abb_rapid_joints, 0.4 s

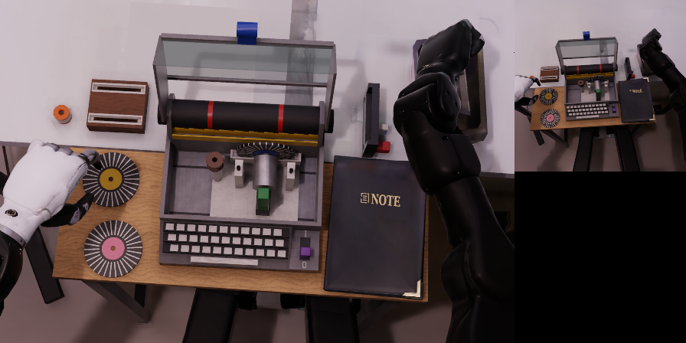R joints -72 -22 54 55 -68 8 42, 655 -342 117, 6 -33 -94, 100 3 5, 9, tips -28 96 159, -33 131 172, -34 100 113, -51 109 108, -69 116 101. L joints -31 40 -6 -23 40 13 -55, 466 198 187, 14 -33 -93, 90 -36 26, 35, tips -11 105 153, -10 168 148, 8 124 97, 22 122 94, 44 125 93. Camera 157 -28 1267, 28 -1 -96, -2 -100 0
T_ROB_R: MoveAbsJ [-72.3,-21.8,54.3,54.7,-68.1,8.2,42.3], vmax, fine, tool0;
T_ROB_R: g_MoveTo 9.1;
T_ROB_R: Set_thumb [-27.9,95.8,158.6];
T_ROB_R: Set_index [-32.7,130.8,172.4];
T_ROB_R: Set_middle [-34.4,99.7,112.8];
T_ROB_R: Set_ring [-50.7,108.5,108.0];
T_ROB_R: Set_little [-69.5,116.0,100.9];
T_ROB_L: MoveAbsJ [-31.0,40.0,-5.7,-23.2,40.4,13.2,-54.7], vmax, fine, tool0;
T_ROB_L: g_MoveTo 34.8;
T_ROB_L: Set_thumb [-10.9,105.2,153.2];
T_ROB_L: Set_index [-9.7,168.0,147.6];
T_ROB_L: Set_middle [7.6,123.8,97.0];
T_ROB_L: Set_ring [22.5,122.4,93.5];
T_ROB_L: Set_little [44.0,125.0,93.4];

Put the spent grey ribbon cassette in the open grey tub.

T_ROB_R: MoveAbsJ [-70.7,-18.9,54.8,60.1,-69.1,9.6,38.3], vmax, fine, tool0;
T_ROB_R: g_MoveTo 0.0;
T_ROB_R: Set_index [-32.7,130.7,172.4];
T_ROB_L: g_MoveTo 33.7;
T_ROB_L: Set_thumb [-10.9,104.8,153.2];
T_ROB_L: Set_index [-9.7,168.1,147.6];
